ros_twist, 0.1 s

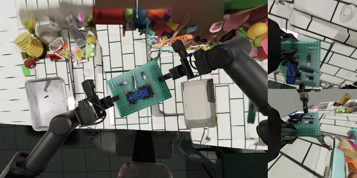R 340 -93 21, -28 62 -73, 29 -67 -69, 20. L 227 161 19, 15 -32 -94, 38 -86 35, 34. Camera 308 4 684, -4 8 -100, 1 -100 -8

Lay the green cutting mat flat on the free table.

right_twist: {linear: {x: 0.001, y: -0.006, z: -0.004}, angular: {x: -0.11, y: -0.05, z: -0.03}}
right_gripper: {position: 0.019}
left_twist: {linear: {x: -0.005, y: 0.017, z: -0.001}, angular: {x: 0.06, y: 0.05, z: 0.00}}
left_gripper: {position: 0.035}
